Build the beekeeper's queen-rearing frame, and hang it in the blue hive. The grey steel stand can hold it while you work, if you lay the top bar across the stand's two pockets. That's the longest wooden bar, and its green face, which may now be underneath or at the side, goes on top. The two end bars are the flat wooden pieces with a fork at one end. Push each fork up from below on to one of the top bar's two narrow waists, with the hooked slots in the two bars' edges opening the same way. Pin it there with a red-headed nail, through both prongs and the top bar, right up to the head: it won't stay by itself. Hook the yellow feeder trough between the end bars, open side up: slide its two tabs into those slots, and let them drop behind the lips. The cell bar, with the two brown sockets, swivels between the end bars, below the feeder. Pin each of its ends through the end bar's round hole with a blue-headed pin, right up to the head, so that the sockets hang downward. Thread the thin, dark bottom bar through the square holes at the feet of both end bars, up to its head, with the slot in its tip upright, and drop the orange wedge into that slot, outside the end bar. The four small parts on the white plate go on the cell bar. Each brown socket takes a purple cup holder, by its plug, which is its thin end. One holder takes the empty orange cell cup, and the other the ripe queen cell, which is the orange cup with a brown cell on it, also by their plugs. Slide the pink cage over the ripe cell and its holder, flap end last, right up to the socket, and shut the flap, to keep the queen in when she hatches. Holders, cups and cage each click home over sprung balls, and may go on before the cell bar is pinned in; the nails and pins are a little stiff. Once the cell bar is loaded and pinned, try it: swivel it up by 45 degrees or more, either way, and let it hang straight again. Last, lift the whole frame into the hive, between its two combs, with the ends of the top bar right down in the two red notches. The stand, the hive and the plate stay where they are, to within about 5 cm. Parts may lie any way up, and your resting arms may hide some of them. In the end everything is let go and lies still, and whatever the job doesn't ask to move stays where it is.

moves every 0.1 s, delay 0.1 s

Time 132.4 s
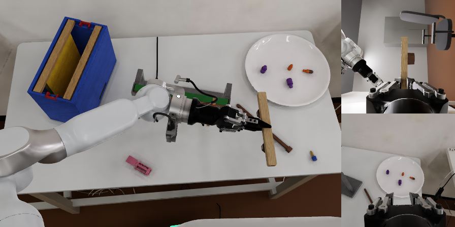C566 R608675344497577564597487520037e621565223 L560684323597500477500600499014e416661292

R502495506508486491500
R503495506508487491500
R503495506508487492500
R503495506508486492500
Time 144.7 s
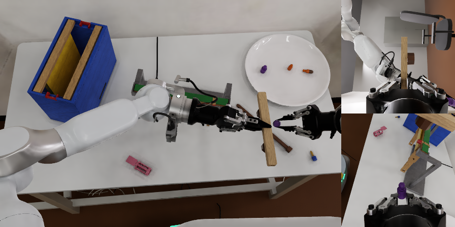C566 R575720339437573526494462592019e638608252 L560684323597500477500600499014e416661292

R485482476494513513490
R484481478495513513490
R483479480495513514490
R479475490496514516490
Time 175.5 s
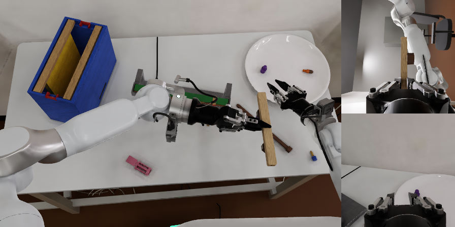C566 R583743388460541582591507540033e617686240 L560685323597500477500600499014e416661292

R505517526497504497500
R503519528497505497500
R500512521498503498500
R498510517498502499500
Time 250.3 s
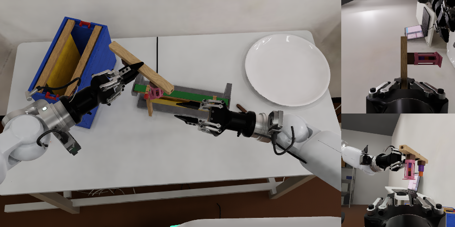C566 R503687335403483515517492598032e628659263 L483660352580500560500600499014e370632241

R524506490501508500500e512502469
R529504487503510502500e513502463
R536508484502512502500
R523509489500508500500
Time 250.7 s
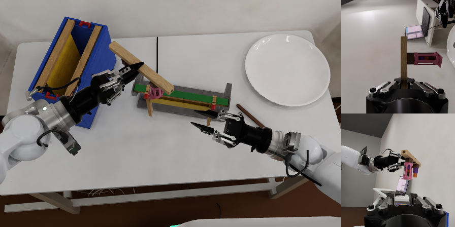C566 R514689331406480527530489595032e633658250 L483660352580500560500600499014e370632241

R523506489501508501500
R529504488503510502500e501520446
R536511485501513502500
R524510488499508501500
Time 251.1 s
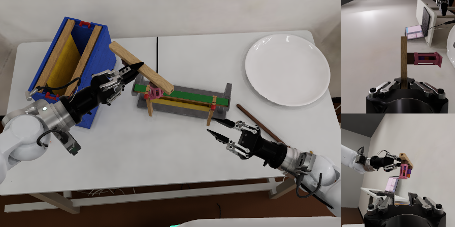C566 R525691327410478538541486590032e636661236 L483660352580500560500600499014e370632241

R522511489498508501500
R529509490499510500500e492511454
R534513488498512501500
R522510490498508501500
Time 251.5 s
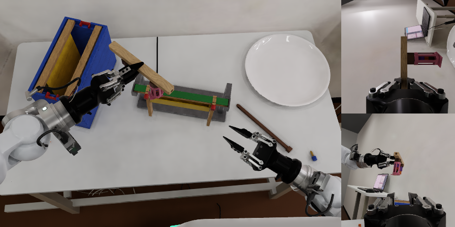C566 R536695323416478549553486584032e635664219 L483660352580500560500600499014e370632241

R521512493497507499500e493502471
R528512495496509498500e495497470
R534517494494511498500
R520512494496506499500
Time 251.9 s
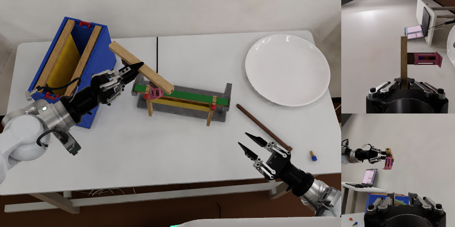C566 R546700321422482560562489577032e633664206 L483660352580500560500600499014e370632241

R519513496494505497500e494498479
R526517500491507496500e492497474
R528517499492508497500
R527519499491507496500
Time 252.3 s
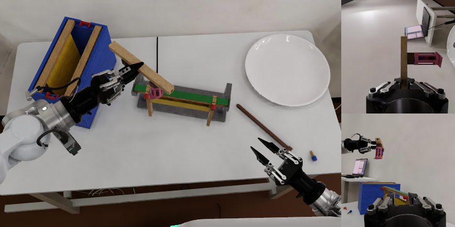C566 R555706320427492568569493572032e632661198 L483660352580500560500600499014e370632241

R529521500489507495500e495492480
R525517500490506496500e491499478
R525514500492508497500 L503514497499496499490
R525517500491507496500 L507528494499492498490
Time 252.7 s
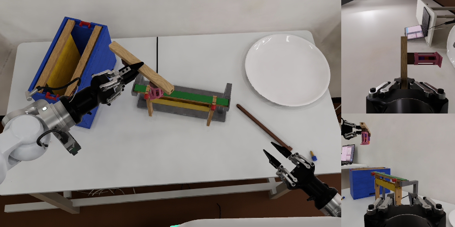C566 R566715321434507575575499566032e631658192 L483660352579500561501600500014e370632242

R525518499491506496500 L512537488498493498490
R525517500491506496500e500491493 L513536488497493498490
R525517501491507495500e499493493 L511536489497492497490
R526515502491507496500 L513537488498492497490
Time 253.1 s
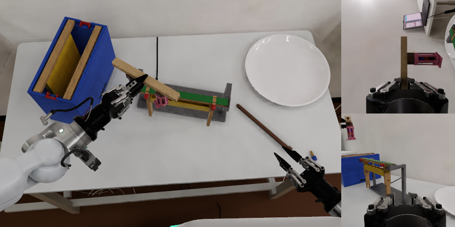C566 R576723321442522579581502559032e632654189 L485673350570498571504600499014e372637245

R515509500495504498500 L509525491498496499490
R516509501495504497500 L509524491498496498490e506519506
R522515501492505496500 L507529493499492498490e509527509
R525516501491506496500 L512540489497492498490
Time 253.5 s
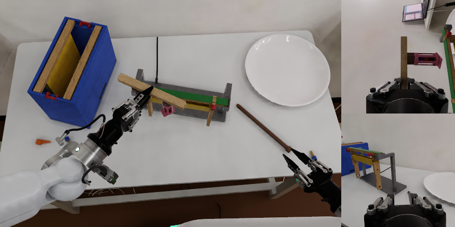C566 R584729321450533580585504552032e632651188 L488684347563497578507600498014e374644249

R515509501495504497500 L507524494498495498490
R515510501495504497500 L507524496499496499490
R521515501492505496500 L507530498500493499490
R525516502491506496500 L511539495499493499490
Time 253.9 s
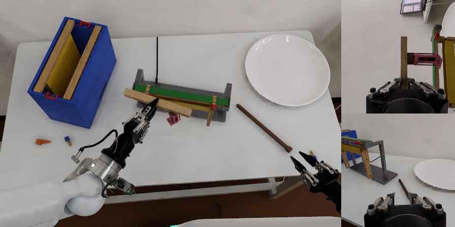C566 R592735321457543579589505545032e633649189 L491694346555496583509600498014e378654253

R516509502495504497500 L507527496499496500490e511527499
R516509502495504497500 L506526501500496501490e512527497
R522515501492506496500 L507529505502494501490
R525516503491506496500 L512537503501494501490
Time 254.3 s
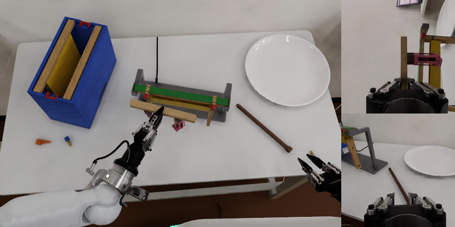C566 R600741321466554577592505538032e635647191 L495706345548496587510600500014e384665255

R516509503495503497500 L506525503500497501490
R517508504495504497500e501502504 L506523505501497502490
R522514502492506496500e502503506 L508528509503496503490e521530496
R524513504493506496500 L513534507503496502490e525535493
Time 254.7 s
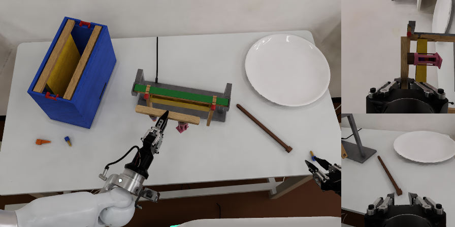C566 R608747321474564572595504531032e636647193 L498716347544494590507600503014e392675257

R515508504495504497500 L504526506501496502490
R513507504496503498500 L504520505501497502490
R512507503496503498500 L505517506502498502490
R513507503496503497500 L506518504e514518492
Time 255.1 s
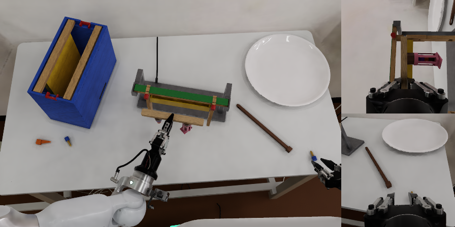C566 R614752321481571568597502525032e637647196 L501726349540493592505600505014e399685256

R509505503497502498500 L503515504501498501490e511516489
R508503503498502499500 L501513504
R508503503498502499500 L503509502501499501490
R507502503 L502507502
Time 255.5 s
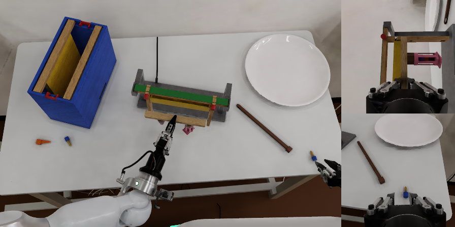C566 R618755321485575565598501521032e638647199 L503731351538492592503600507014e404691254

R506502503499501499500 L503508501501499501490e508510491
R506503502498502499500 L504508501e508512488
R506502502 L502510502
R504500503 L501505502
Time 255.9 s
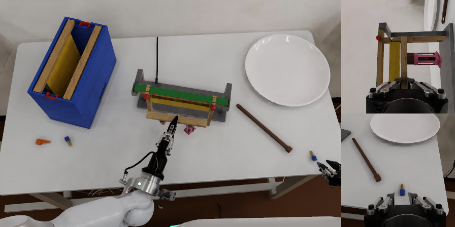C566 R620756321487576563598500520032e638647200 L504734351537492592502600508014e407694252

R502499502
R500498502 Le502504495
R500498502 Le502504495
R500498502
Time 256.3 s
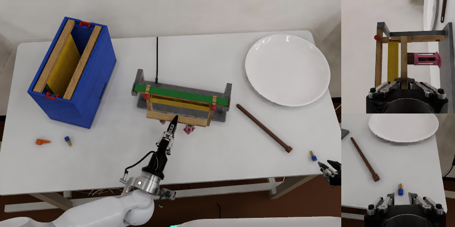C566 R621757322487577563598500519032e638648200 L504734352537491592502600508014e407694251

R500498502
R500499502
hold
hold
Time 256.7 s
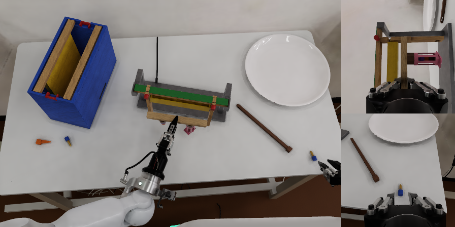C566 R621756322487576563598500520032e638648200 L504735352537492593502600508014e408695250

hold
hold
R499509503499501499500
R499517506
R498519508500501500500
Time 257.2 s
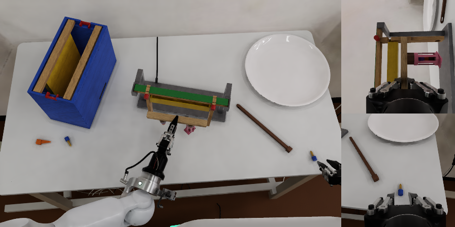C566 R620760323488577563598500519032e638650202 L504734352537492592502600508014e408695250

R500515509
R499512507
R499509507
R499507506
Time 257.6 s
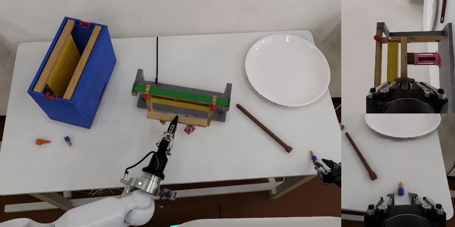C566 R620764325489577563598500518032e637654204 L504734352537492592502600508014e408695250

R499507505500501500500
R499505503
R499505503
R500506504
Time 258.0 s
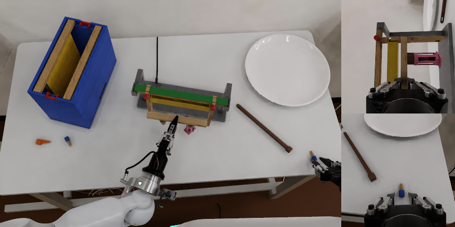C566 R620767327489577563598500518032e636658205 L504734352537492592502600508014e408695250

R500507504
R499504503
R499502501
hold
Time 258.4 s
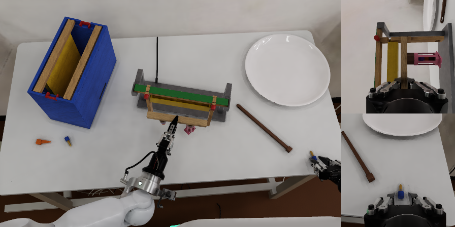C566 R620768328489577563598500517032e635660206 L504734352537492592502600508014e408695250

hold
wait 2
R500500500500500500468
R500500500500500500468
R500500500500500500479
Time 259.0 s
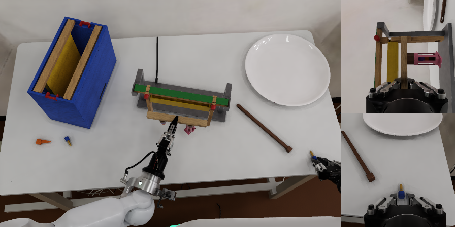C566 R620768328489577563598500517017e635660206 L504734352537492592502600508014e408695250

R500500500500500500488
R500500500500500500488
R500500500500500500488
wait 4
R499485500
R498470501
R486470506501493500490
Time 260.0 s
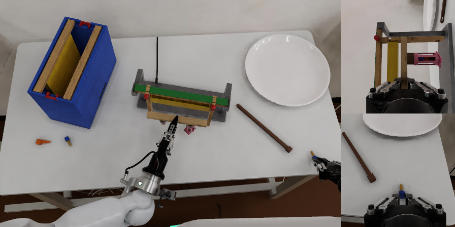C566 R619765328489577563599500517013e636658206 L504734352537492592502600508014e408695250

R474479509502487501490
R476487509501489501490
R475488511501489500490
R469488513502486501490
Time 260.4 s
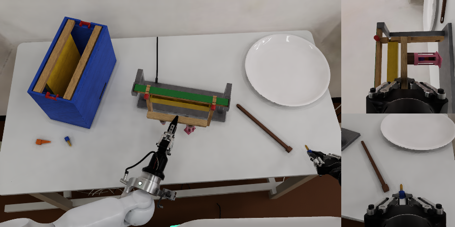C566 R611758331479576562595501530013e638653209 L504734352537492592502600508014e408695250

R473489513502488501490
R475488514502488501490
R470488514502486501490
R475489514502489501490
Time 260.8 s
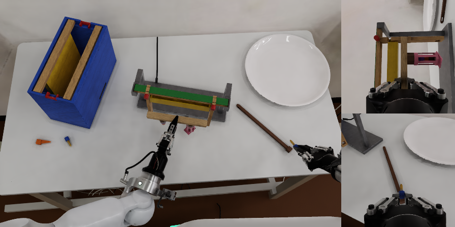C566 R598754334466574558588503548013e639653214 L504734352537492592502600508014e408695250

R474488514503489501490
R470488514503486501490
R473489513502488501490
R474488516502489502490
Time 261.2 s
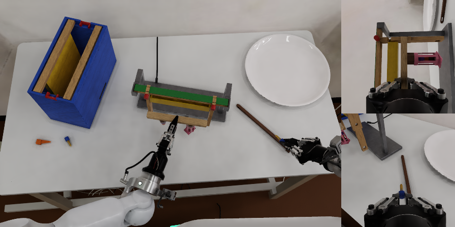C566 R587751338455573552577502564013e638657219 L504734352537492592502600508014e408695250

R469488515502487502490
R473488515503489502490
R472487515503489502490
R469488515502487501490
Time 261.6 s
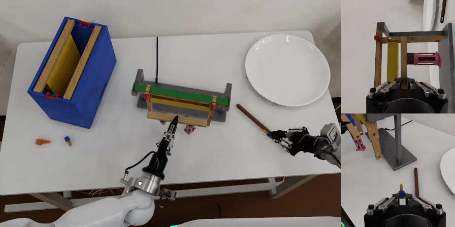C566 R576747342445571545565502576013e636662226 L504734352537492592502600508014e408695250

R471488515502489502490
R471487516503489502490
R469488514502487502490
R471488514502488502490
